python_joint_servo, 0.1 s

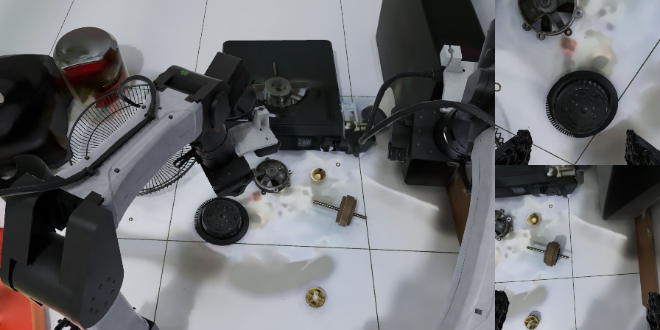R joints -13 78 100 -84 -6 -11, 279 -222 307, 48 0 -88, -1 -100 -1, 94. L joints -18 90 78 -66 7 37, 297 62 145, 13 -17 -98, -83 -56 -2, 63. Camera -96 -17 779, 55 7 -83, 12 -99 0
right.servo_j([-0.228, 1.355, 1.742, -1.467, -0.103, -0.194])
right.gripper.move(0.094)
left.servo_j([-0.317, 1.577, 1.355, -1.157, 0.123, 0.648])
left.gripper.move(0.063)

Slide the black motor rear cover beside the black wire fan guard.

left.servo_j([-0.367, 1.642, 1.339, -1.118, 0.120, 0.727])
left.gripper.move(0.062)
